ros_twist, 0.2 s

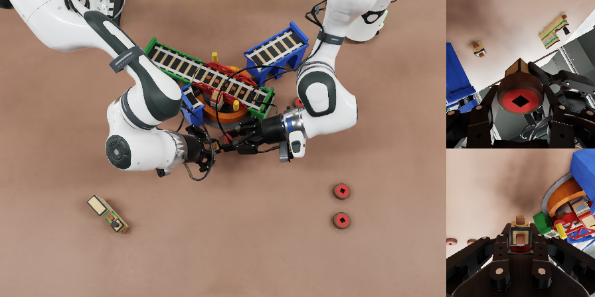R 541 -18 162, -31 51 -80, -93 -33 15, 32. L 529 22 178, 9 -91 -40, 88 -12 47, 52. Camera 859 22 1059, -33 -1 -94, 0 100 -1

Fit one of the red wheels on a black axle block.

right_twist: {linear: {x: -0.003, y: 0.009, z: 0.007}, angular: {x: 0.00, y: 0.00, z: 0.00}}
right_gripper: {position: 0.000}
left_twist: {linear: {x: 0.003, y: 0.002, z: -0.002}, angular: {x: 0.00, y: 0.00, z: 0.00}}
left_gripper: {position: 0.011}
